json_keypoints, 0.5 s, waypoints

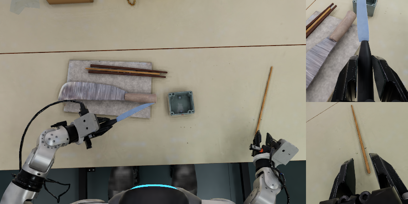R 184 -336 66, 81 -26 -53, -31 -95 -1, 25. L 219 137 94, 29 -76 -58, -93 -36 1, 20. Camera 148 4 850, 18 0 -98, -1 -100 0
{"right": {"points": [87.3, -305.4, 130.5, 191.0, -314.6, 66.7, 177.1, -357.5, 66.1]}, "left": {"points": [184.4, 228.0, 164.0, 200.8, 129.6, 94.3, 237.7, 144.0, 94.0]}}

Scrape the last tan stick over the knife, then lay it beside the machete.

{"right": {"points": [84.8, -303.9, 129.7, 187.9, -311.9, 64.5, 173.9, -355.7, 63.9]}, "left": {"points": [184.3, 228.0, 163.9, 209.9, 133.2, 94.2, 228.5, 140.4, 94.0]}}
